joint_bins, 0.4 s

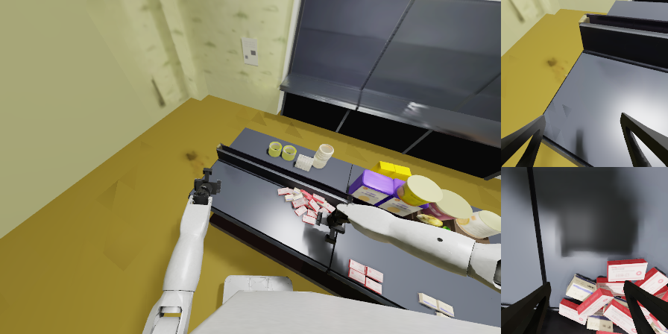R joints -34 -59 82 91 52 19 49, 398 -336 88, 0 -3 -100, 37 93 -2, 85. L joints -4 8 0 -88 0 32 0, 605 295 177, 79 7 -61, -2 -99 -14, 89. Torso joints -76. Base. Camera 158 60 955, 58 1 -82, 2 -100 0

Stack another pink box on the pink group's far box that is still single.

119 150 129 113 130 138 135 244 128 128 128 128 128 128 128 252 128 128 128 128
